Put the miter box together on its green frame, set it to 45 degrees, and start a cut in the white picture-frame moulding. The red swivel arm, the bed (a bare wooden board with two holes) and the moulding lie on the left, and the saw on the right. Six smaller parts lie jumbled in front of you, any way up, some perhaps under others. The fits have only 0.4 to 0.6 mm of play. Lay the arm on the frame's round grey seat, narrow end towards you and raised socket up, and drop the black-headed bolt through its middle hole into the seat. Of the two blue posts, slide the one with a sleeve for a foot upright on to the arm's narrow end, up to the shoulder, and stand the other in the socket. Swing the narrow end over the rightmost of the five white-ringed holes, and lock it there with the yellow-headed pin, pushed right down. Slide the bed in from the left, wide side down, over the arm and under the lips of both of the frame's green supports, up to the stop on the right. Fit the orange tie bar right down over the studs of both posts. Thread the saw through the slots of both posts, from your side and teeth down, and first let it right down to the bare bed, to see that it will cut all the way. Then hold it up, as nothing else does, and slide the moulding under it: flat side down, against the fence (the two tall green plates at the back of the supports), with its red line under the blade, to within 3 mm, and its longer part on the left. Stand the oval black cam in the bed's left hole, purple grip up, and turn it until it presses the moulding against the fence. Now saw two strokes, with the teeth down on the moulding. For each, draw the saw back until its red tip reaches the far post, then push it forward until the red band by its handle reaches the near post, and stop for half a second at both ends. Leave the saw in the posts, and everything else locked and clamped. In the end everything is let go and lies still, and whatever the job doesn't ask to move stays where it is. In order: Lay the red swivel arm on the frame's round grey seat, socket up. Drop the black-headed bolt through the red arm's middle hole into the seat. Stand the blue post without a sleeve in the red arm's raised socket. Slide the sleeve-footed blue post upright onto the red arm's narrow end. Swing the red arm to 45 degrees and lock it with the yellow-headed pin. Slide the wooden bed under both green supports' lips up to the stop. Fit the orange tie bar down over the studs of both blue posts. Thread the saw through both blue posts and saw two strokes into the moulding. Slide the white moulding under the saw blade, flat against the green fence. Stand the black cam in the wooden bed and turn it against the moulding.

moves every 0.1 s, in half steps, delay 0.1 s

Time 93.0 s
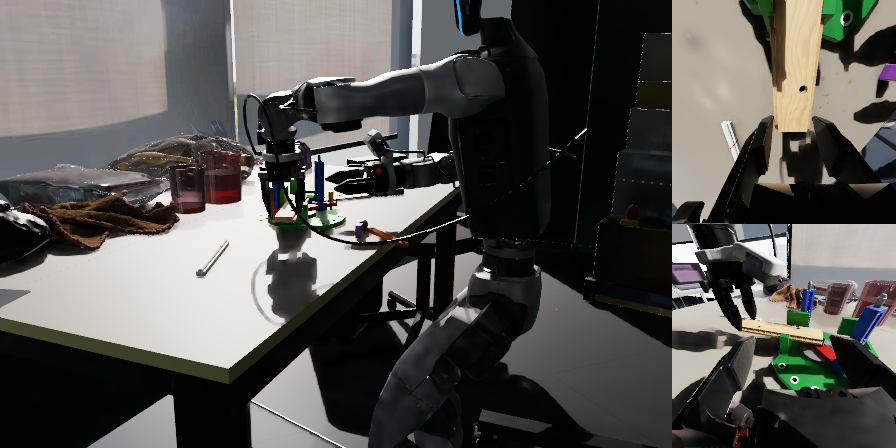C515 R501559542402507481481500598081e585551576 L481568515502599511599500487040e504515475

hold
hold
hold
hold
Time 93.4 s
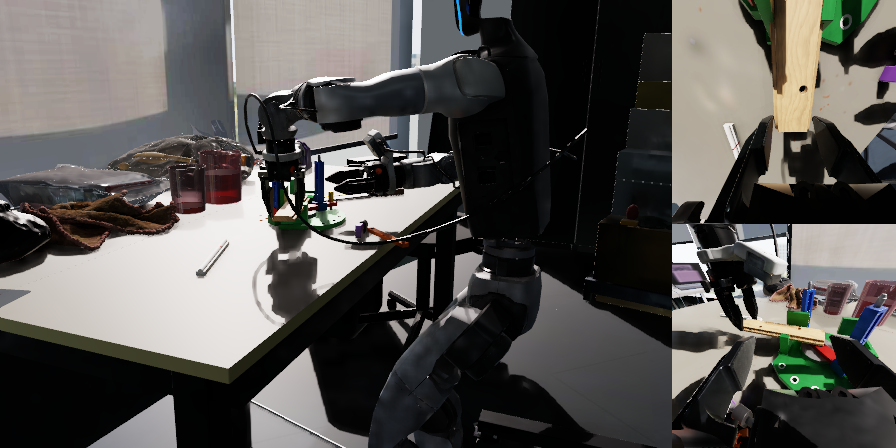C515 R501559542402507481481500598081e585551576 L481568515502599511599500486040e504515477

hold
L501498516
L501498534500502500500
L501500538
L500502531
L504502524497496501500
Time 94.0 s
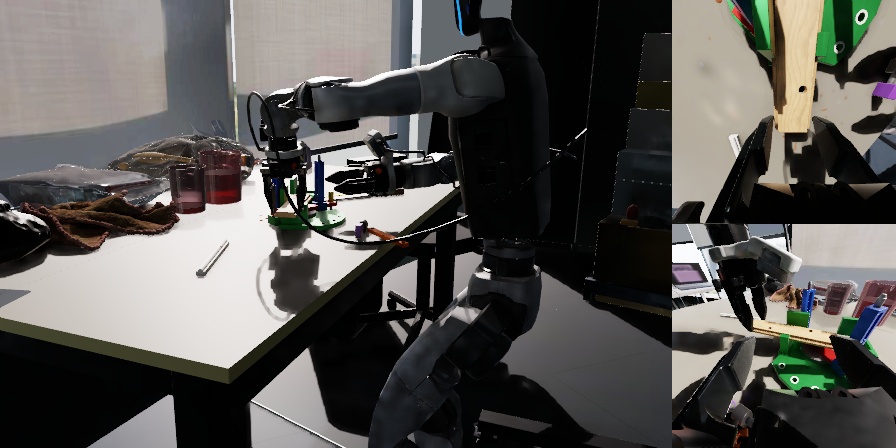C515 R501559542402507481481500598081e585551576 L482567522502599512599500485040e503515481

L510502521497494501500
L508502520
L506502519
L502502519
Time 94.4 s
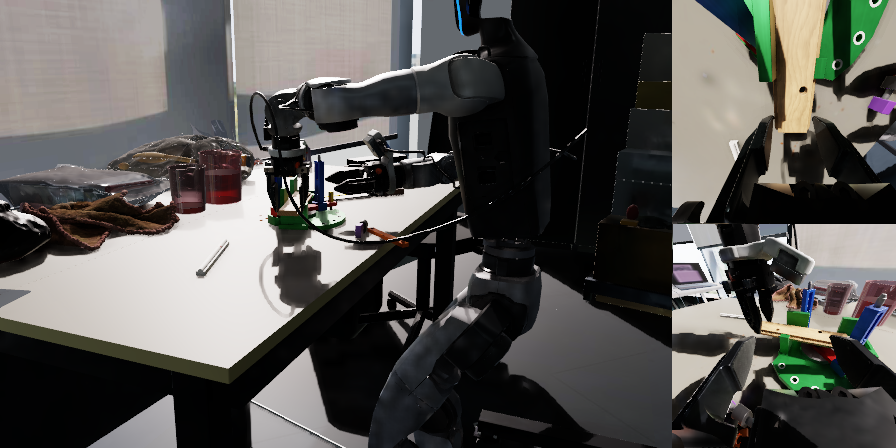C515 R501559542402507481481500598081e585551576 L483568526501599511599501488040e503516485

L500500518500504500500
L498500517
L501502516
L502502519
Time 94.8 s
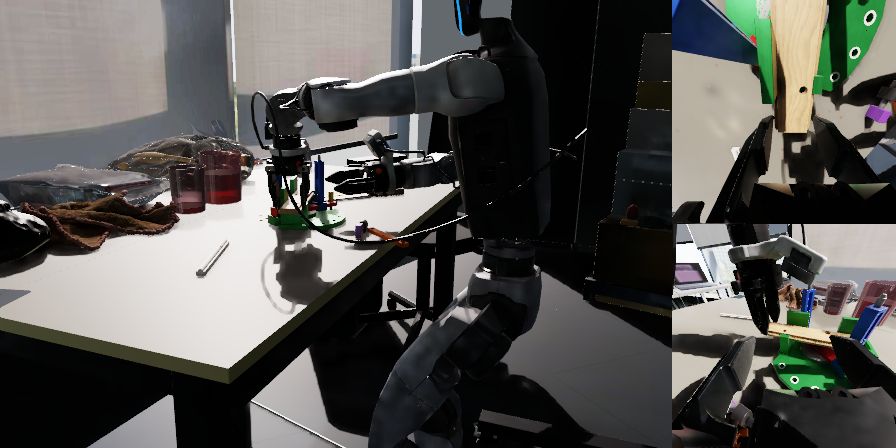C515 R501559542402507481481500598081e585551576 L483568529501599512599500487040e503516488

L502500523
L500500513
L498502504
hold
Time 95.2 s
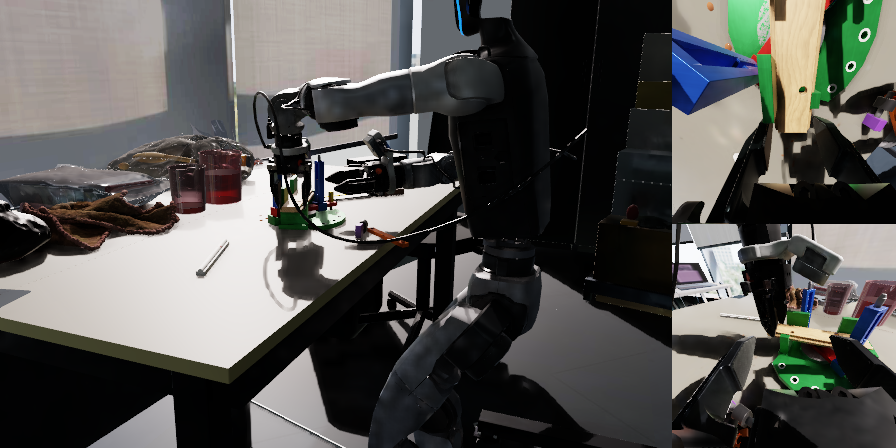C515 R501559542402507481481500598081e585550576 L483568532501599512599500486040e503516491

hold
R509504491513482493500 L500500500500502500514
R518508482524466488500 L500500500500502500512
R526510475530452484500 L500500500497500501506
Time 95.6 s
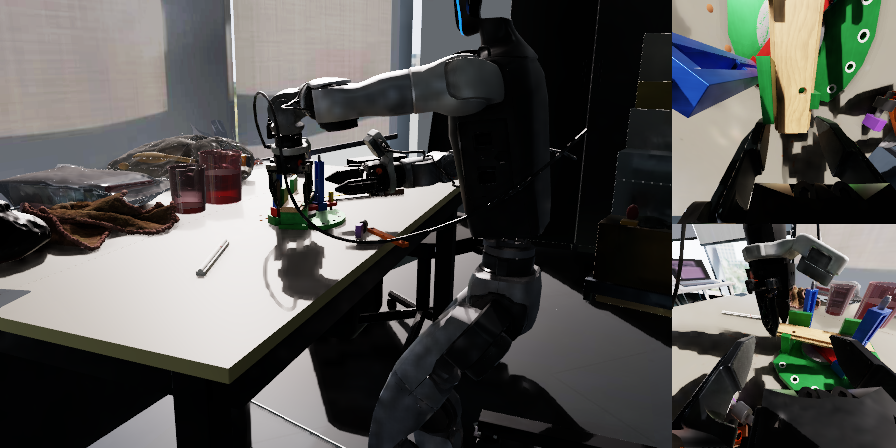C515 R502559540406513469468492594081e584547580 L484568532502599512599500485052e503516490

R528514471531450482500
R530516472532450480493 L498484481504498500500
R530516472532450480493 L497466465512498499500
R530518477533452479489 L504454466527500496500
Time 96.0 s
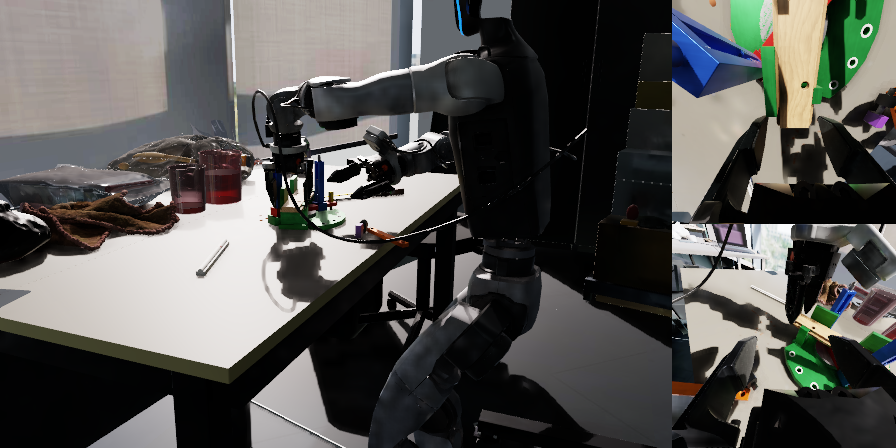C515 R506560536419528448442480579074e580540586 L482565528500599513599502488052e503515486

R530518479533452479492 L514454476537502494500
R530518481535452479490 L517454484548502493513
R530518484534454481493 L515450492556502495513
R529518488534454481490 L513446496562502497518
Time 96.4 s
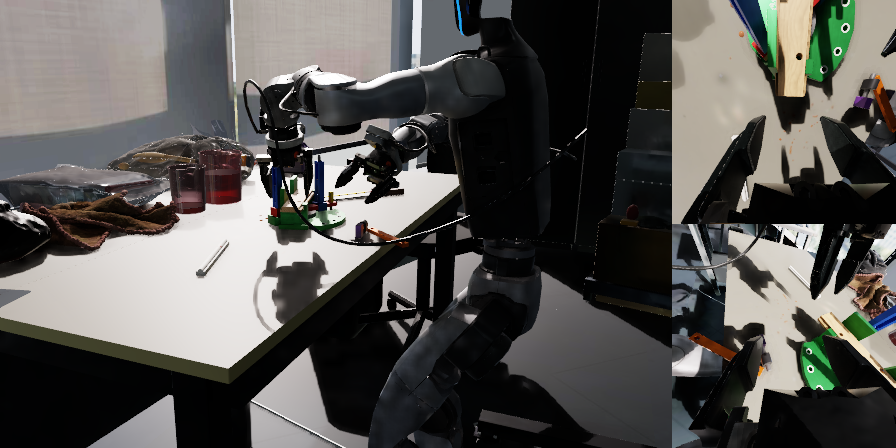C515 R511561530442548434419474552061e572532589 L483559521503593536600500491064e506516471

R528518489537454480493 L513440497565502499512
R522518491538454481490 L510436498567500500512
R522518491536456482493 L510432498567500500507
R521518495536456482493 L506428496566500502500
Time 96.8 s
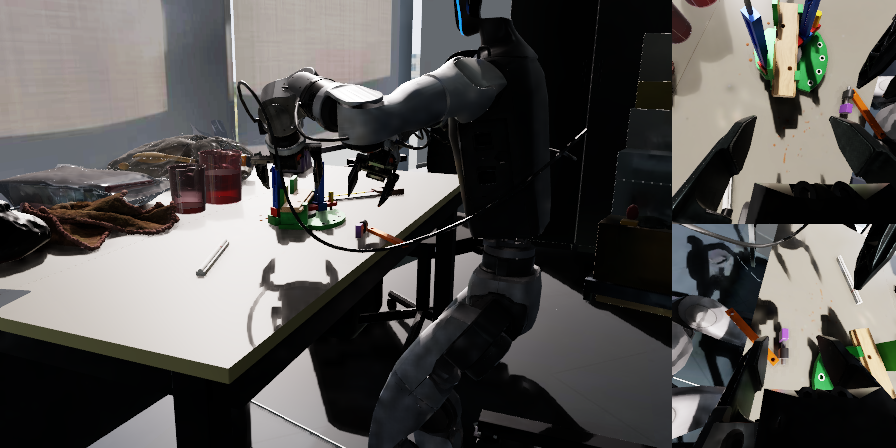C515 R516563525471567432405476517048e562525588 L485553518505575566600499494081e514520457

R521516495538456483500 L505426494566500502500
R518514496537456485500 L499442497546498503500
R517514497537458485500e444476461 L495458502524498505500
R513514496537458485500 L496476503509500504500
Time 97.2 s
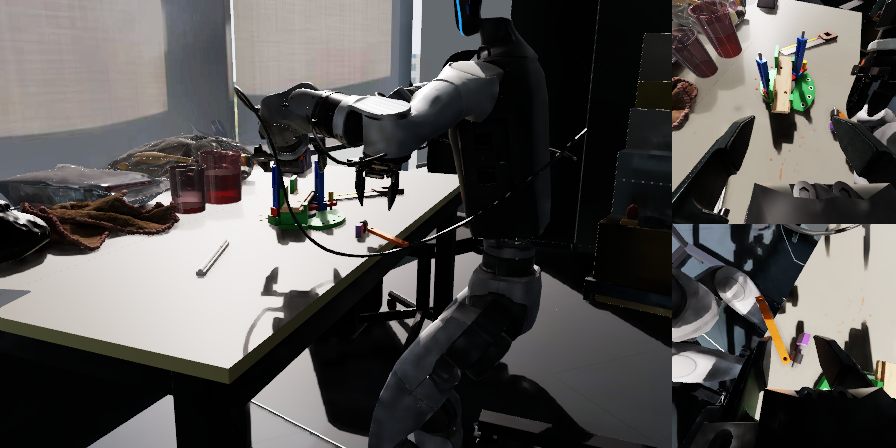C515 R522566521502583445403488478045e550520581 L486545517504555584600501494081e520522450

R509512496536458487500 L500490500
R506520496532464489500 L501492498
R506528496528468489500 L501494498
R499520502518482496500 L501496498
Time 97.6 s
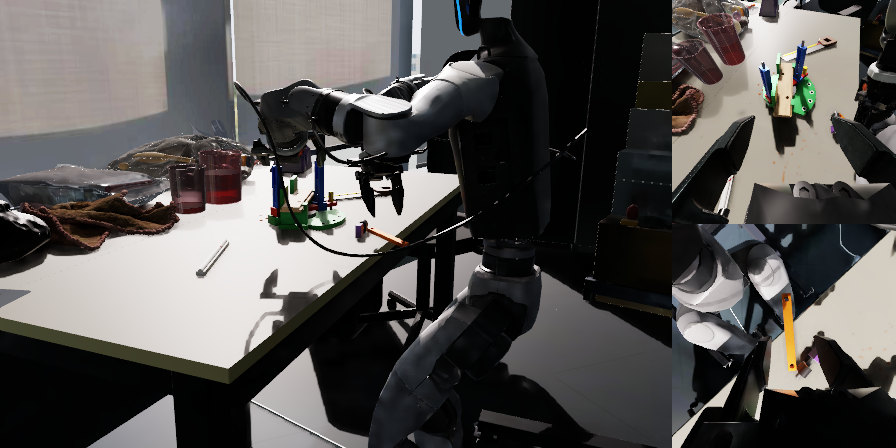C515 R527571518521591463412501453045e543517574 L486544517504554584600502494081e520522450

R487506507509496500500
R485496508
R485494504
R486494502
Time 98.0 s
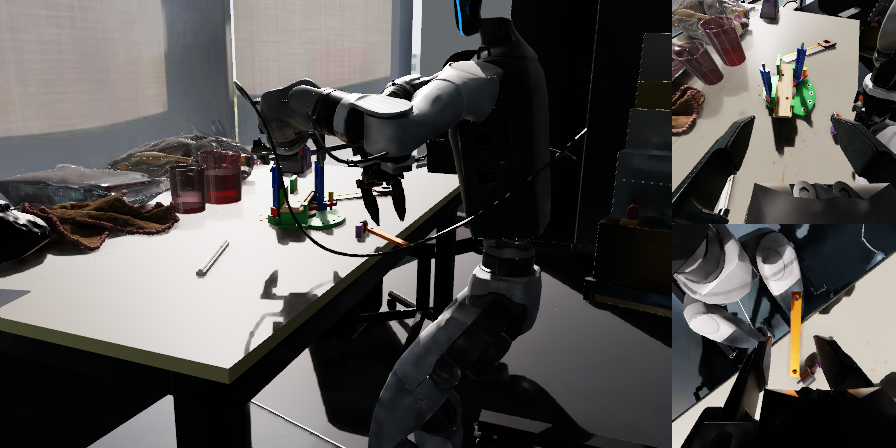C515 R527572518522591466412503452045e541517571 L486544517504553584600502494081e520522450

R486494502
R487494503
R491494500
R496496500
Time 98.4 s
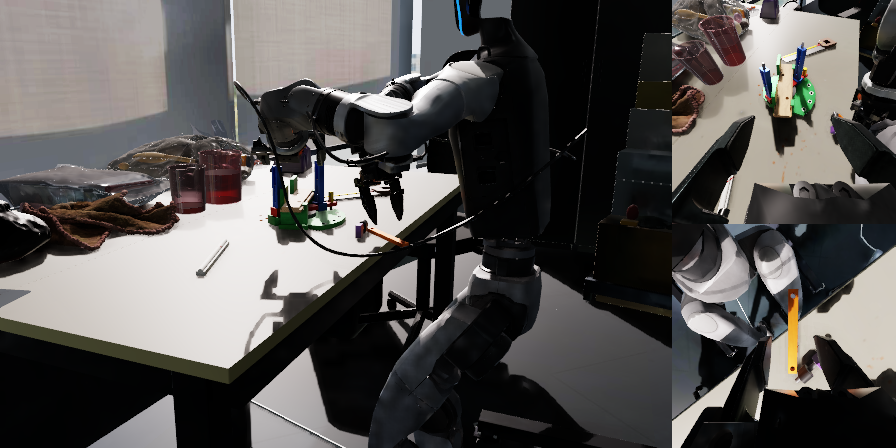C515 R525571519521592466412502453045e541517571 L486544517504554584600502494081e520522450

R497498501
hold
hold
R500514500501500503486
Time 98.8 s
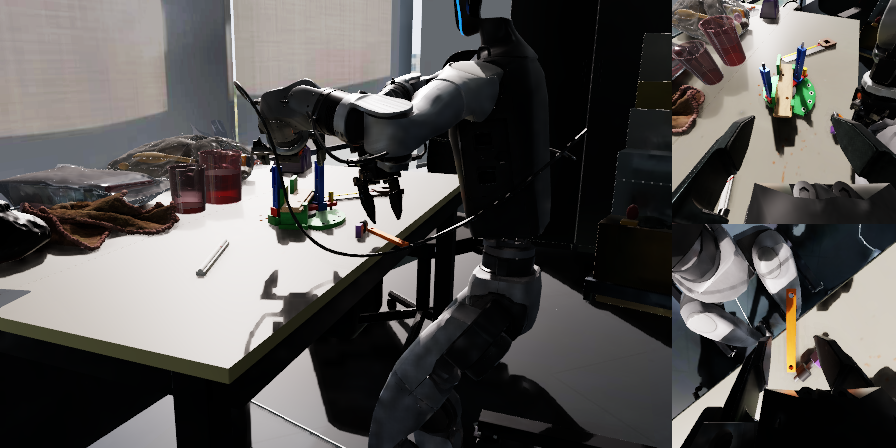C515 R525571519520592466412502453041e541518571 L486544517504554584600502494081e520522450

R503528499501500503486
R505536498502500501493
R506536496
R504526497
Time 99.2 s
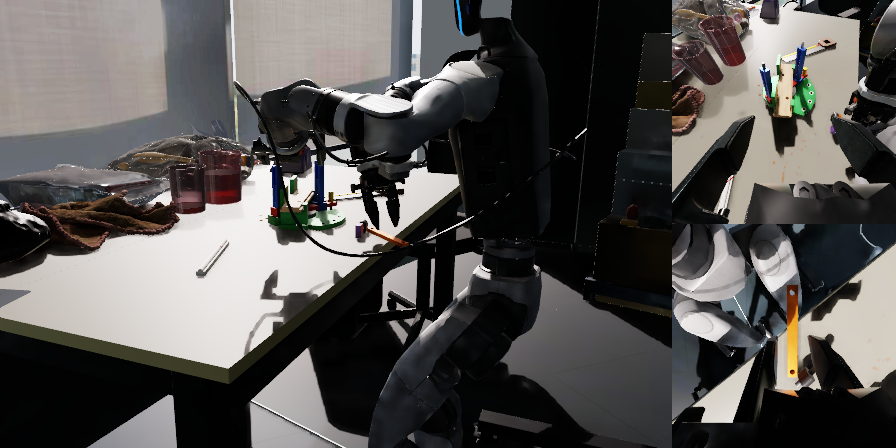C515 R525576518520592466411502454031e541519571 L486544517504554584600502494081e520522450

R504518497
R504510497500498500468
R504508497500498500468
R504506497500498500484
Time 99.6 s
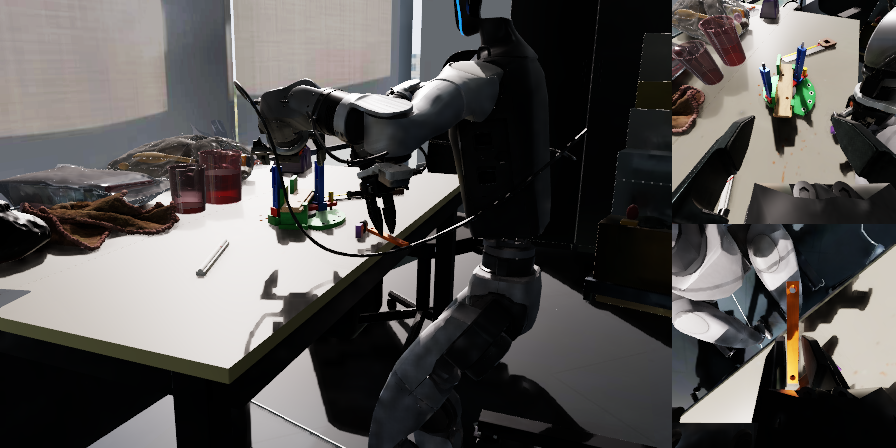C515 R525577518519592467412502453012e541520570 L486544517504554584600502494081e520522450

R504506497500500500488
R505506498500500500488
R505506498500500500488
R504506500
R504504500
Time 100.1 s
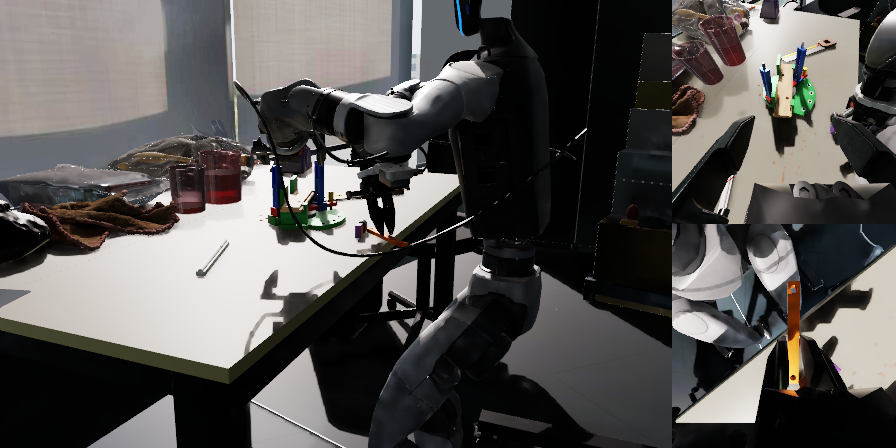C515 R525577518519592466412501453012e541520571 L486544517504554584600502494081e520522450

R504504500
R504504502
R504504500
R504504500
R504504500
R504504500
R504504502
R504504502
R504504500
R504504500
R504504502
R507474504500502500490
R509442504500506500490
R498422513497518501490
R487420518496530498490
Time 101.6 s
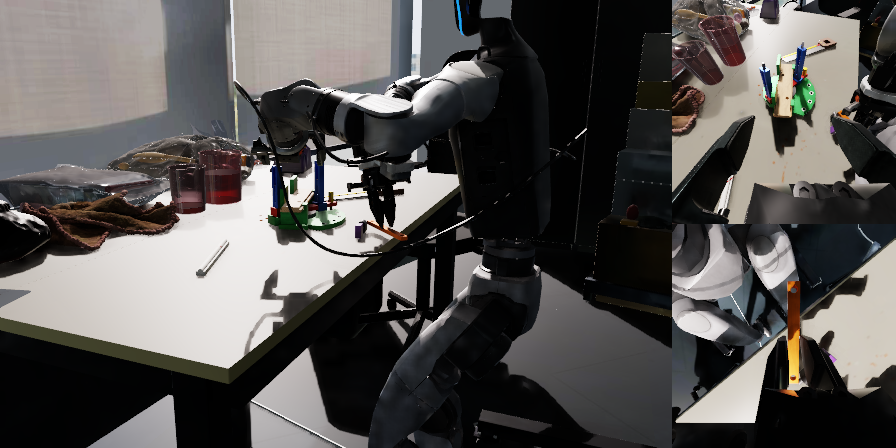C515 R525570520515593466410499457012e542517573 L486544517504554584600502494081e520522450

R466428532496544498490
R449430539496554498490
R438434547496562498490
R430434550496566498490
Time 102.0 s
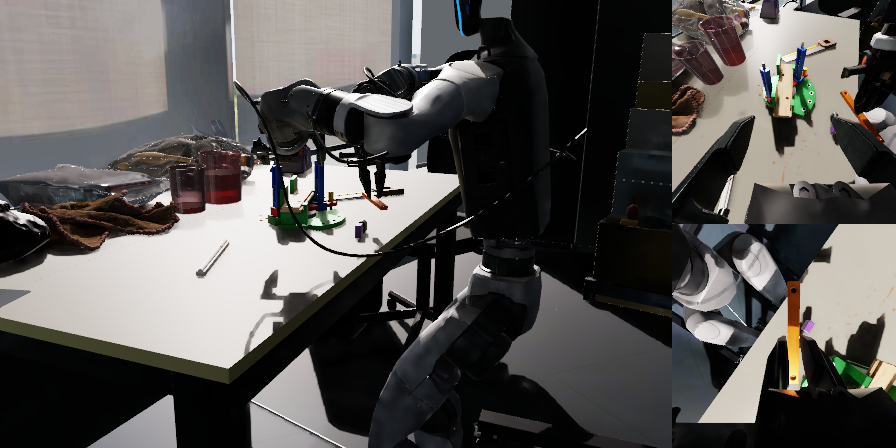C515 R515558528503593462400499491012e544510577 L486544517504554584600502494081e520522450

R428434554496568498490
R426434554496568500490
R427434557497568501490
R427434557497568501490
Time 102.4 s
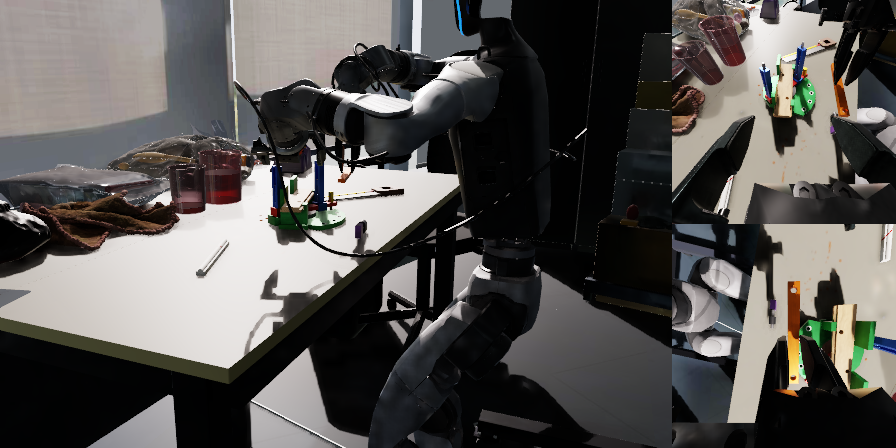C515 R503548539487593465405499532012e544504576 L486544517504554584600502494081e521522450

R427436557496570500490 L520494528512496499500
R427436555496570500490 L539488556525492499500
R434448552496564500490 L556480575535492497500
R442460549496556500490 L558476581537492498500
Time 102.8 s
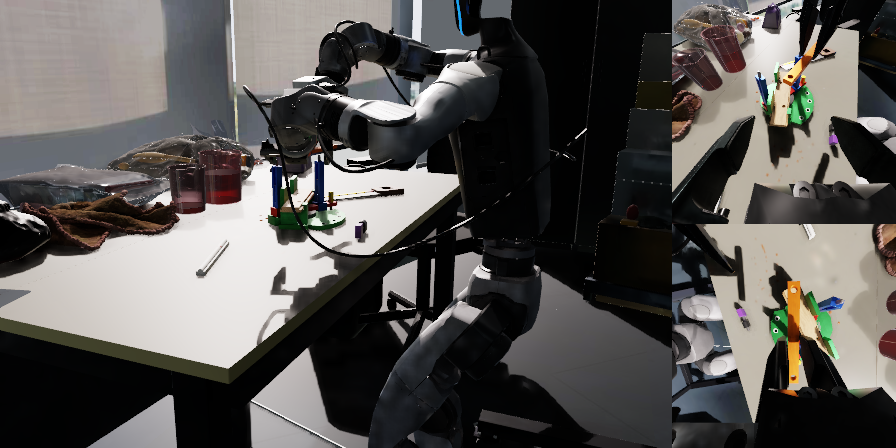C515 R491539548475592471424500565012e541500572 L492543526500541591600501500081e522526450

R453484544497544501490 L538482553523494498500
R465500538499534502490 L520492523509498500500
R479526525501520503490 L506500505
R488544514501510503490 L505502503
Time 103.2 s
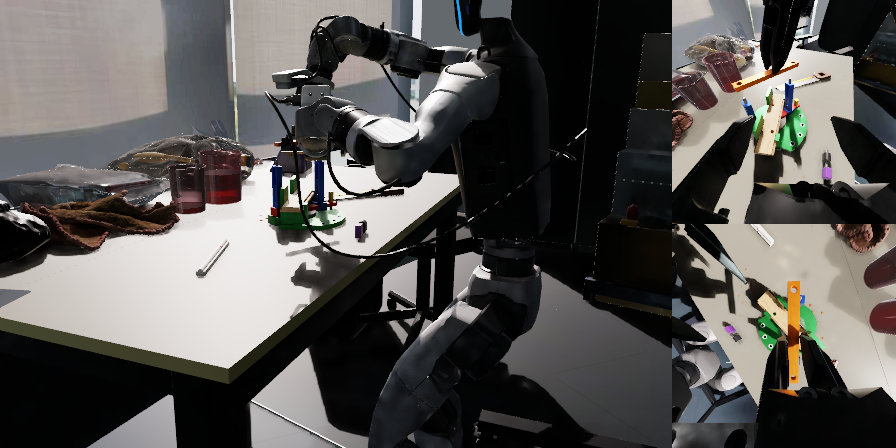C515 R486541553471592474437502577012e539500568 L495541531498535594600502502081e523530451

R495528506 L504502502
R496502500 L504502502
R496490498
R498492499
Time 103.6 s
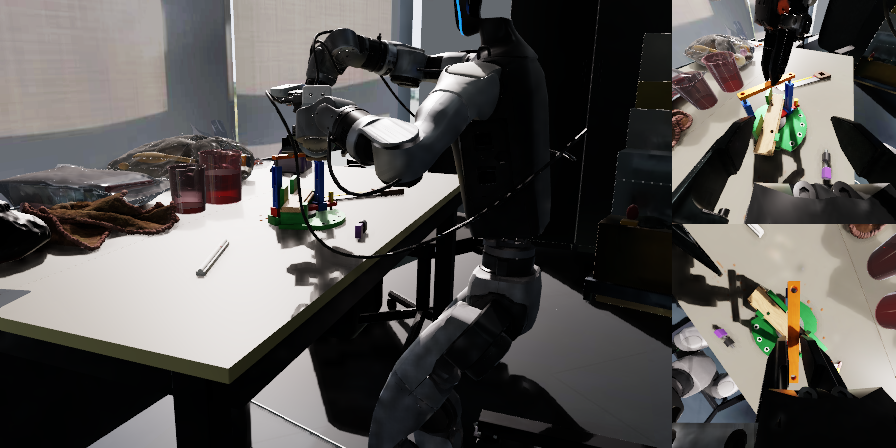C515 R486545554470592475438502579012e539503569 L495541531498535594600501502081e523530451

R498492499
R498492499
R497492501
R497494501
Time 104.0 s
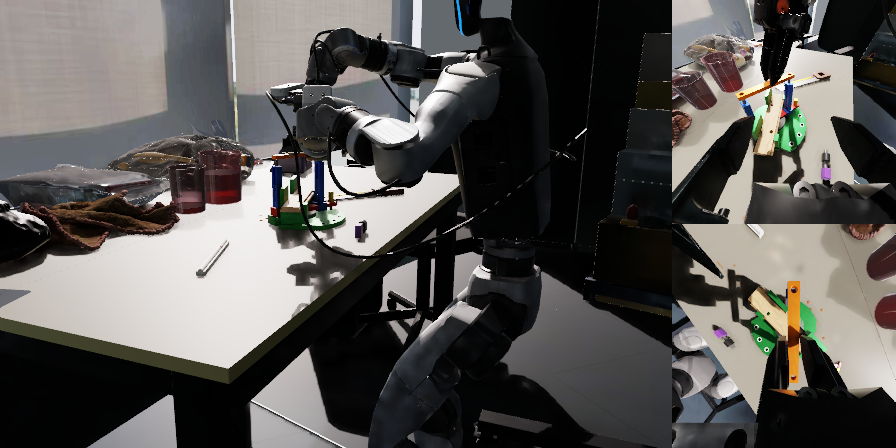C515 R486545553470592475438501578012e539503569 L496541531498535594600501501081e523530451

R499496502
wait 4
R500502500499502497490
R501504498
R501506498
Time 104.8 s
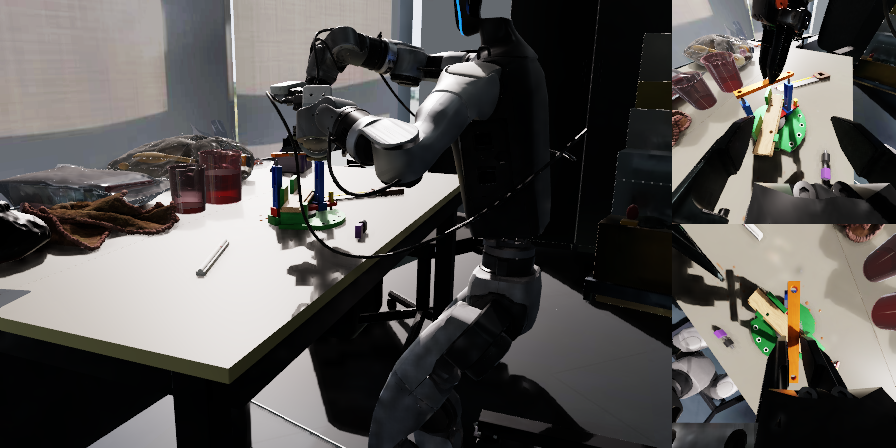C515 R485544554470592476439501579012e539503569 L496541531498535594600501501081e523530451

R502506496
R502508496
R504510493
R503510499
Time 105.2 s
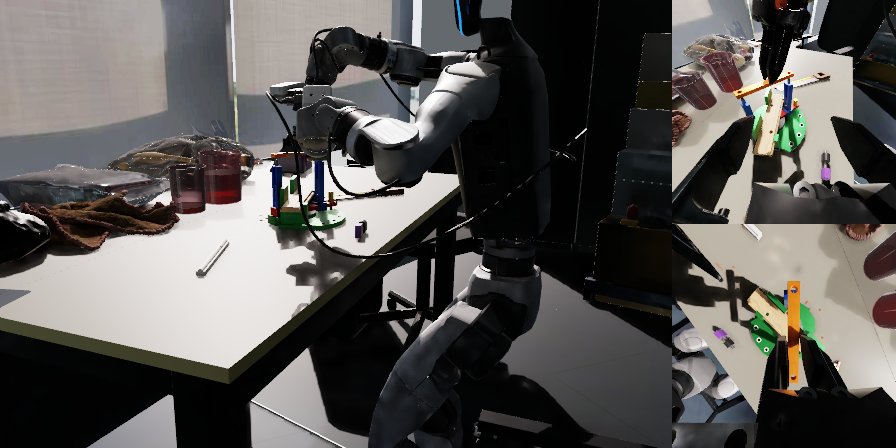C515 R485545554470592476439501579012e539503568 L496541531498535594600501501081e523530451

R501510503
R501508498
R502508496
R502508496
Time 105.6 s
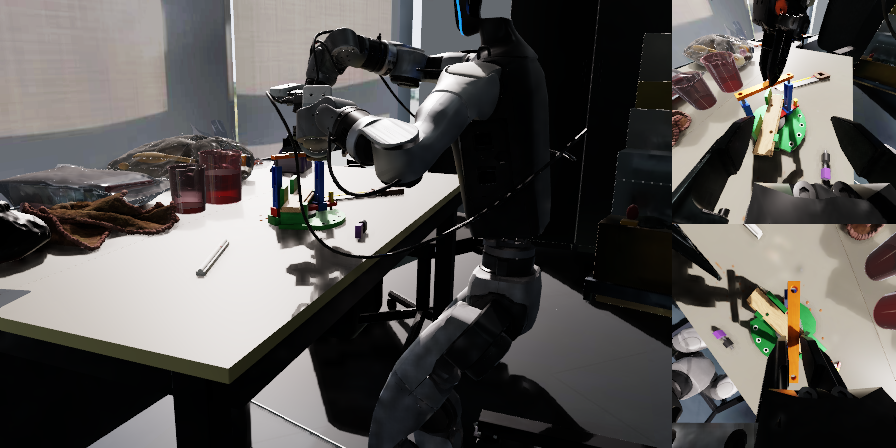C515 R486546554470592476439501579012e539503569 L496541531498535594600501501081e523530451

R499508497
R499508497
R501508498
R503506499
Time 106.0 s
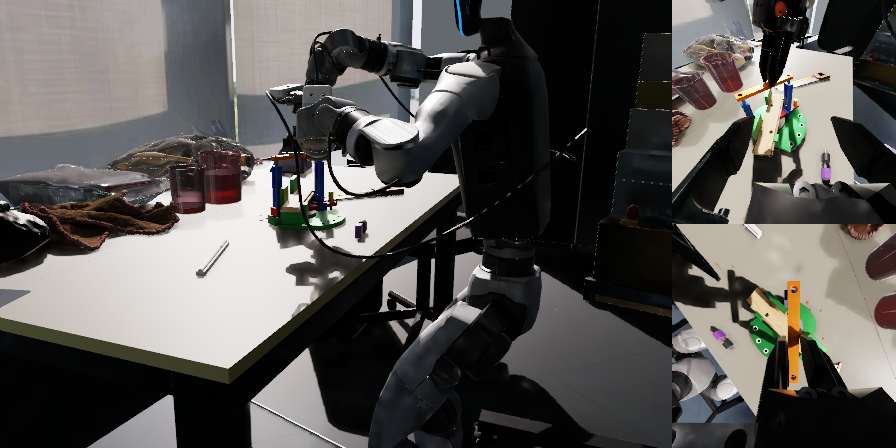C515 R485546553470592475439501579012e539504569 L496541531498535594600501501081e523530451

R503506499
R500506500
R501504498
R500504500
hold
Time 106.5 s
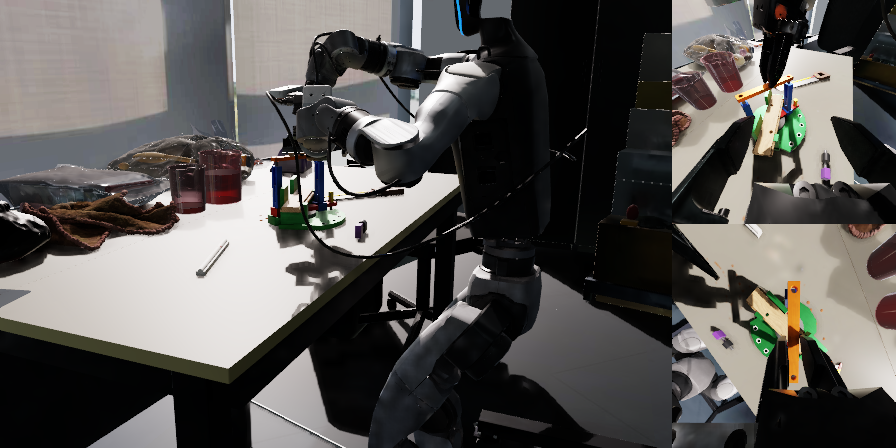C515 R485546553470592475439501579012e539504569 L496541531498535594600501501081e523530451

hold
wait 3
R500504500
R500508500
R500510500499500497490
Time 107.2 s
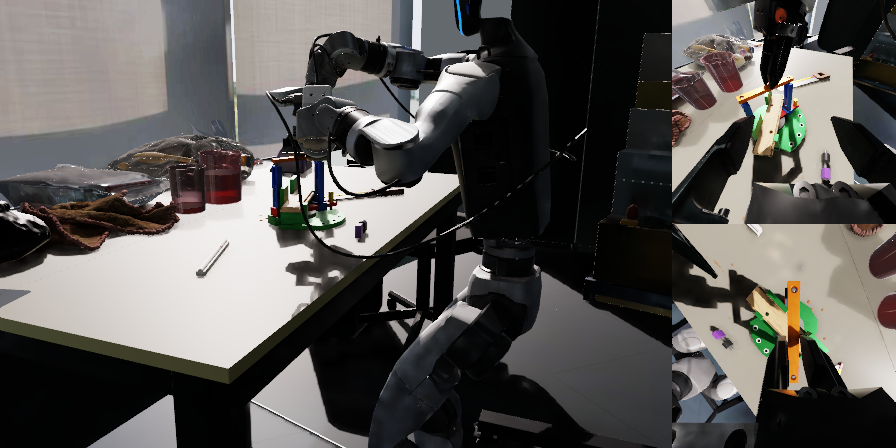C515 R486548553471592475439502579012e539504568 L496541531498535594600501501081e523530451

R498510499
R497506501
hold
hold
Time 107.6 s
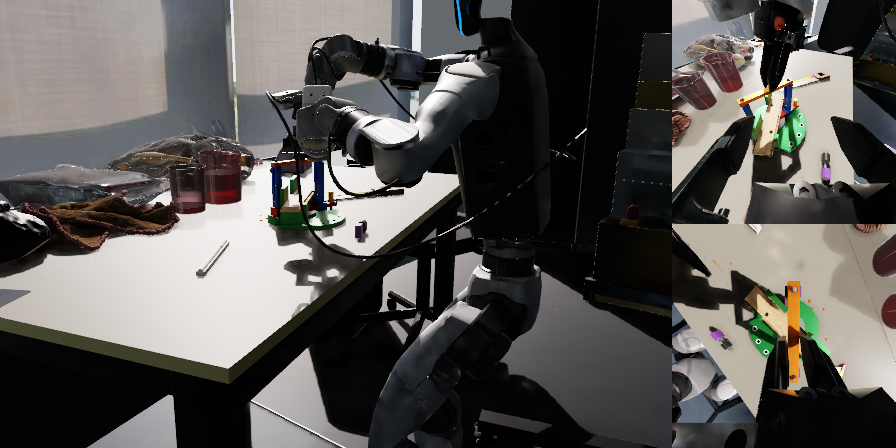C515 R485549553471592475439503579012e539505568 L496541531498535594600501501081e523530451

hold
R502502501502498501514
R502502501502498501510
R502502501502500501507
R498496504
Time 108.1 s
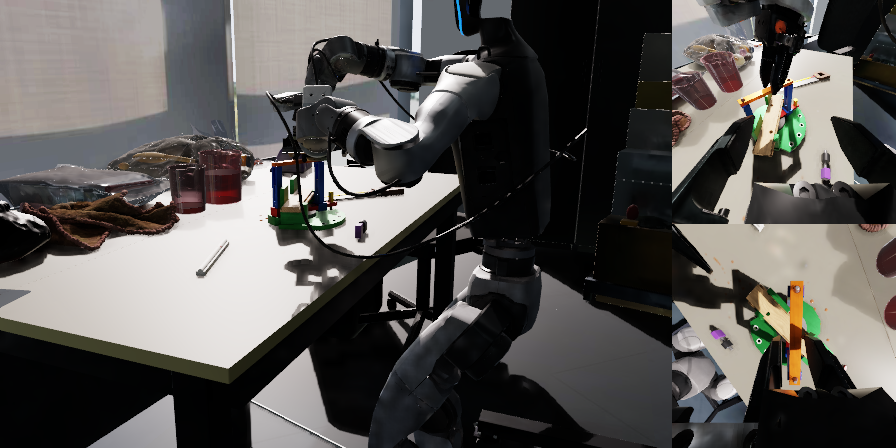C515 R486549553472593475438503578022e539505568 L496541531498535594600501501081e523530451

R498496504
hold
hold
hold
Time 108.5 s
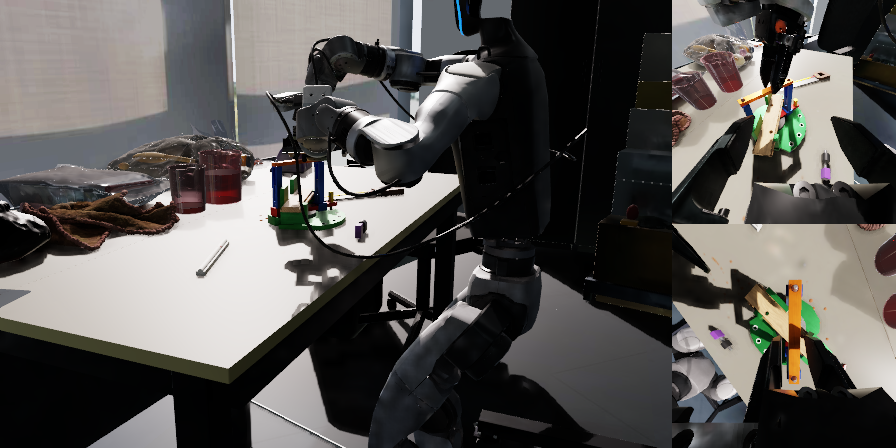C515 R486549553471592475439502579022e539504569 L496541531498535594600501501081e523530451

R501470516
R501444534498502504500
R505438565495504506500
R509450585494506508500
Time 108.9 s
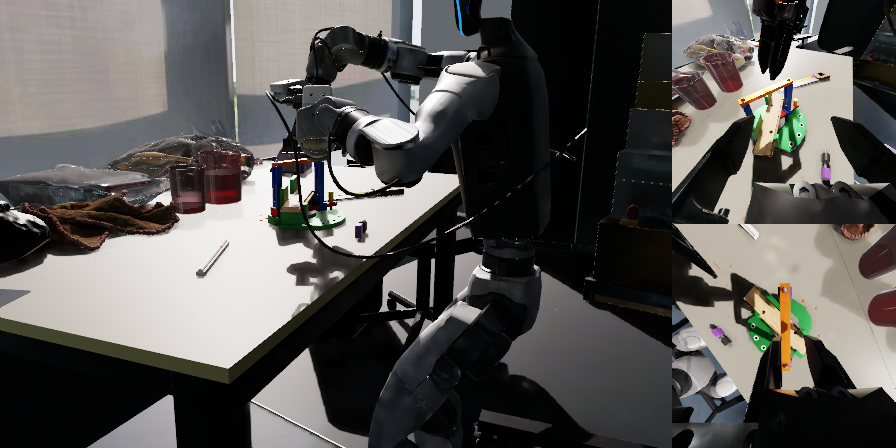C515 R485541559468591475440501580022e542501572 L496541531498535594600501501081e522530452

R520470604493506510513 L505514534486484497500
R527482612492506512513 L510526565471468495500
R545504615491508513523 L522544585461460489500
R558520607492506516517 L528564579452456485500
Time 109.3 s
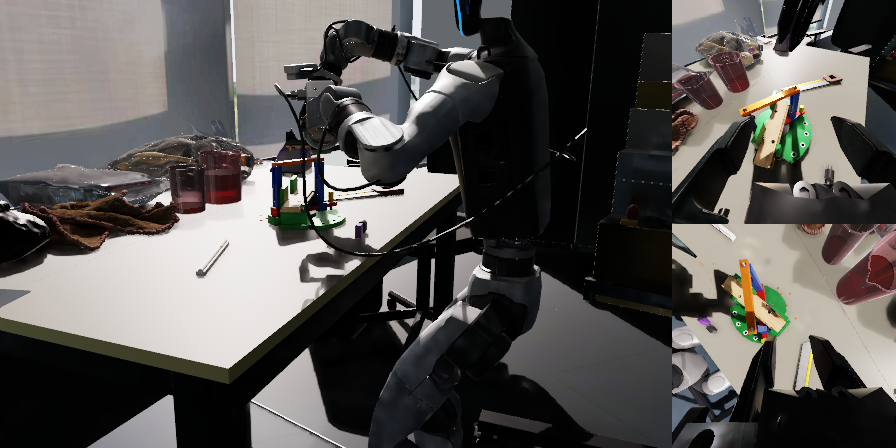C515 R493538585458587474448500586047e554501584 L496542545481545587598501521081e516532461

R569530595489504517524 L522558540462472487500
R571532582488502519517 L512544504475488492500
R575536573487502521518 L496524489487494498500
R577540570489504521511 L499508497
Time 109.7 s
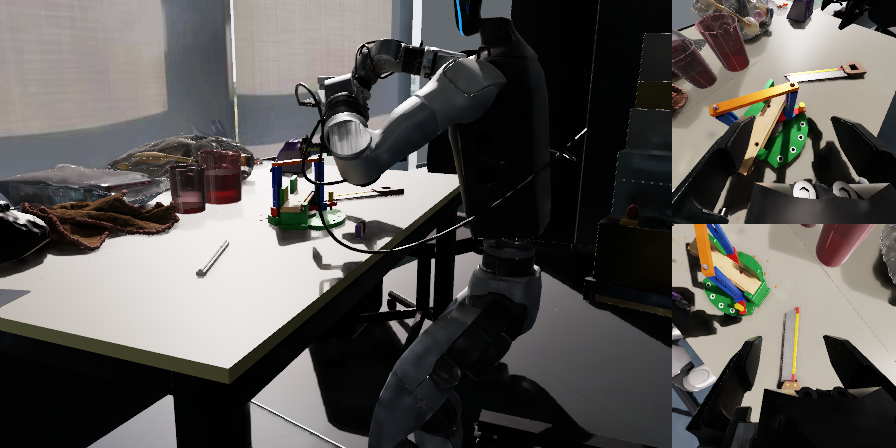C515 R509547604450583473454501589074e570507593 L498548548476557579596501529081e511534472

R578546559489502521508 L498506499
R580550556491502522500 L500504500
R581556548491504522500
R582558546494506521500
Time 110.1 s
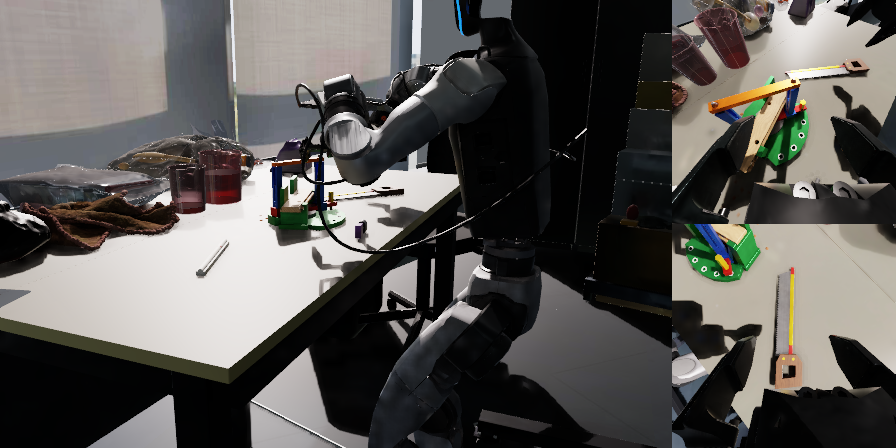C515 R524559613445578470456503590079e583513595 L498548547476558578596501529081e511534472

R570562535495506520500
R563566531497506519500e524558492
R536540522497504514500e513544493
R515510514500502509500
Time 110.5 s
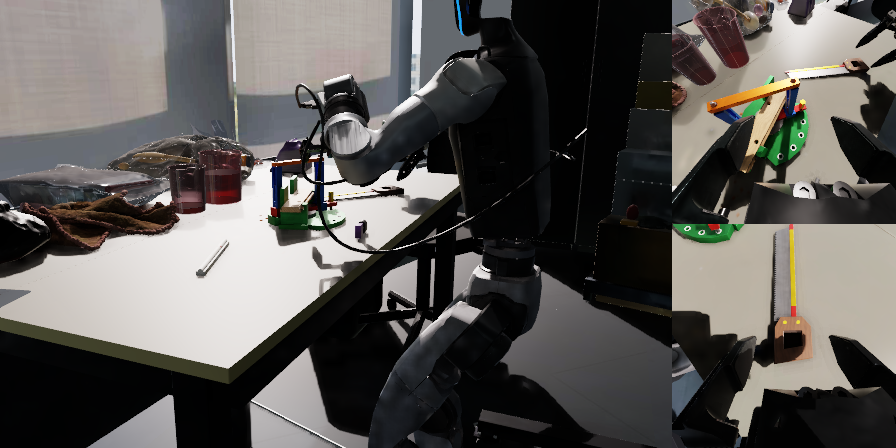C515 R536571618437572470459502591079e589520594 L499548547476558578596501529081e511534472

R504492513
R507498504
R507500504
R506500501
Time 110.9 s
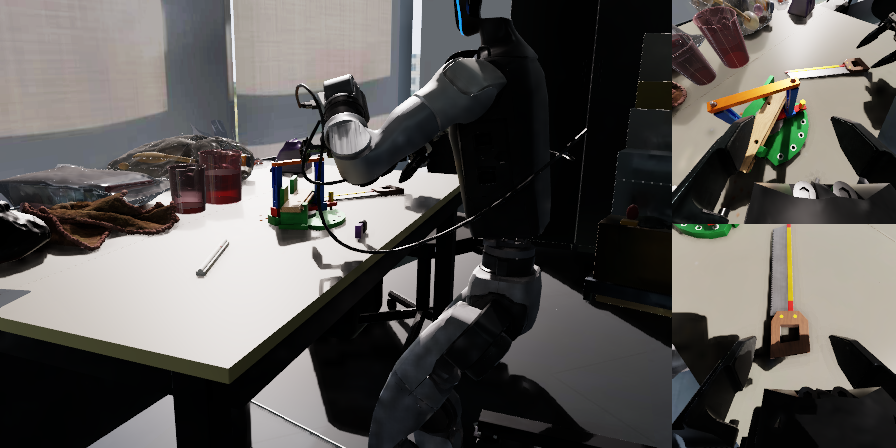C515 R536571619436571470459501591079e589521594 L498548547476558578596501529081e511534472

R505500503
hold
hold
hold
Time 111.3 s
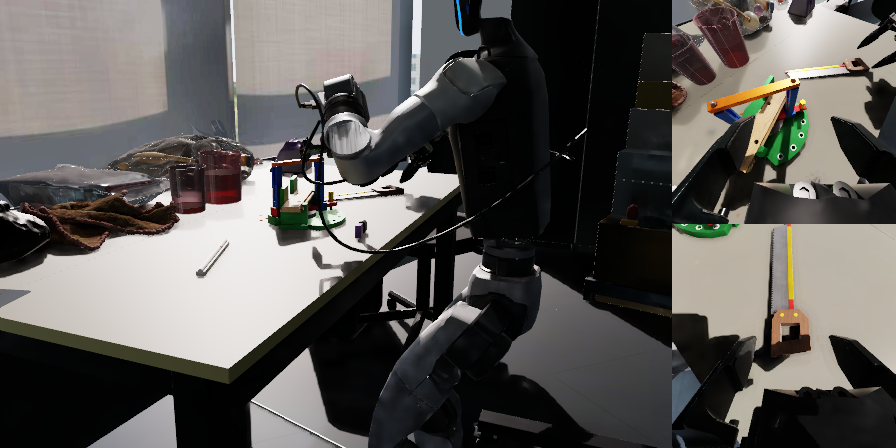C515 R536571619436571470459502591079e589521594 L498548547476558578596501529081e511534472

hold
hold
R495514497502500501489
R492526494502500501489
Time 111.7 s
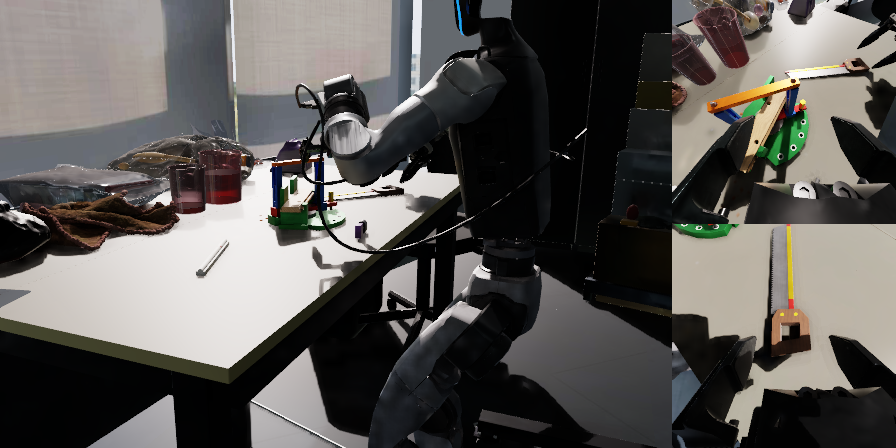C515 R536571618436571470459502591075e589522594 L498548547476558578596501529081e511534472

R490534493502500501494
R493538492
R496530496
R497520496
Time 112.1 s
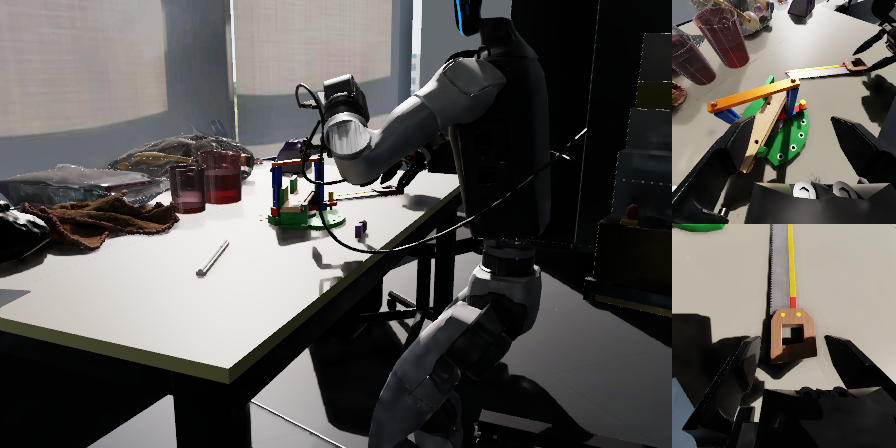C515 R535576617435570470460501592069e587525593 L498548547476558578596501529081e511534472

R498510499501498498460
R497506496501498498460
R497506496501498498460
R500506496501498498460
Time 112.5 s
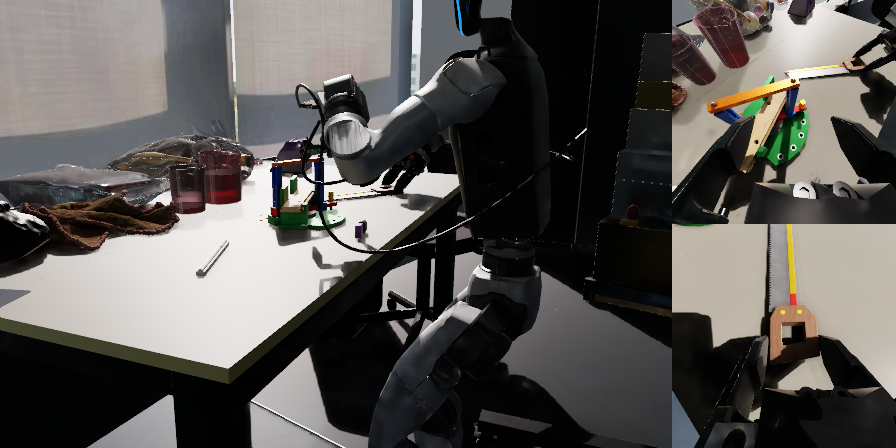C515 R535577618435570471460501592052e587526593 L498548547476558578596501529081e511534472

R499506497501498498460
R500506496499498497460
R500504496
R500504496
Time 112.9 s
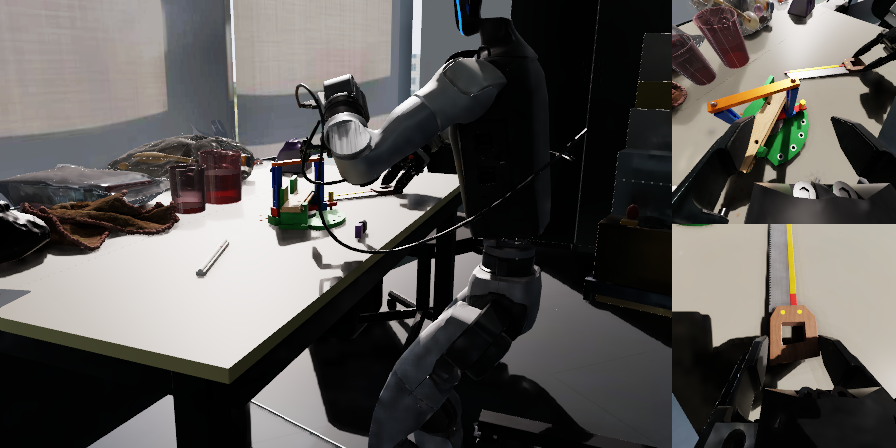C515 R534577618435570471459500591052e586526593 L498548547476558578596501529081e511534472

R501504498
hold
hold
hold
hold
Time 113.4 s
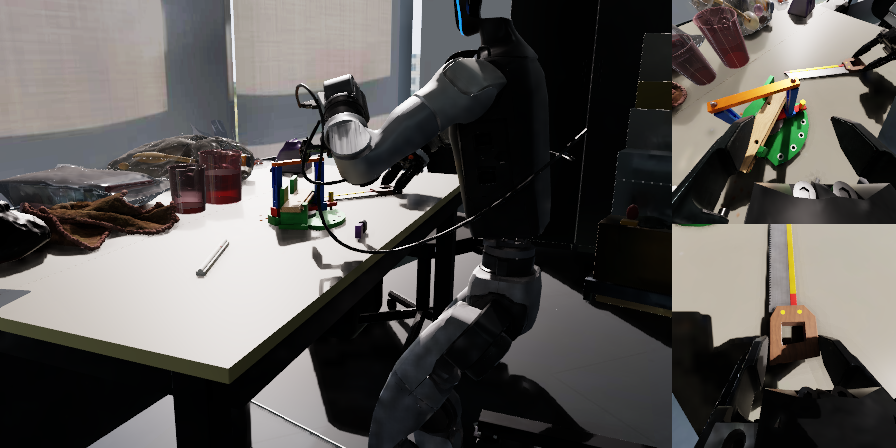C515 R534577618435571471459500591052e589524593 L498548547476558578596501529081e511534472

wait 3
R503478495509498504490
R504454493517498511490
R504444484529496522490
R491436482538494535490
R483434476547488544490
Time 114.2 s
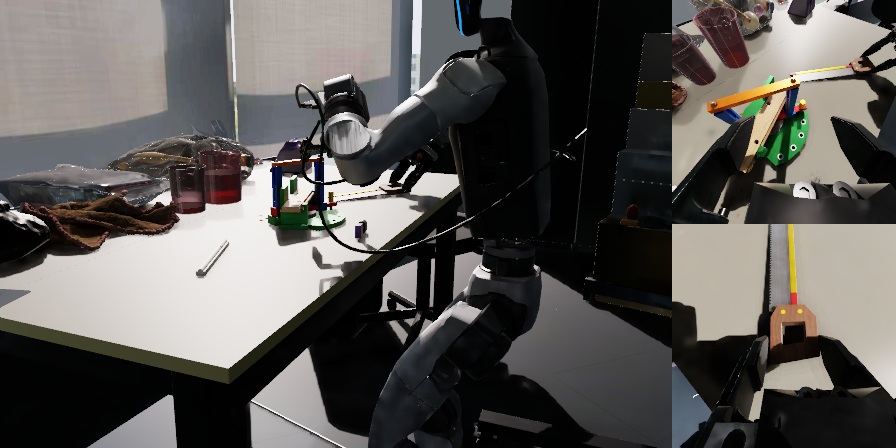C515 R541574616434573481458486590052e596518593 L498548547476558578596501529081e511534472

R478432473553486551490
R481436475557486551490
R483438471559486552490
R488440471558484549490
